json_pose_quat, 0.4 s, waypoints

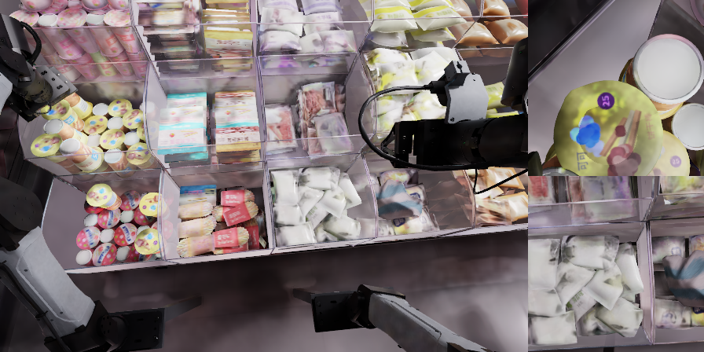R 274 -326 356, 49 1 -87, -2 -100 -2, 98. L 536 446 204, 39 40 -83, 72 -70 1, 79. Camera 83 -38 705, 39 -7 -92, -8 -100 4
{"right": {"position": [0.274, -0.326, 0.356], "rotation": [0.006, -0.967, 0.010, -0.253], "gripper": 0.098}, "left": {"position": [0.536, 0.446, 0.204], "rotation": [0.111, -0.880, -0.374, -0.271], "gripper": 0.079}}

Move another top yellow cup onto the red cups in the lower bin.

{"right": {"position": [0.274, -0.325, 0.356], "rotation": [0.006, -0.967, 0.010, -0.254]}, "left": {"position": [0.533, 0.455, 0.176], "rotation": [0.117, -0.880, -0.375, -0.268]}}
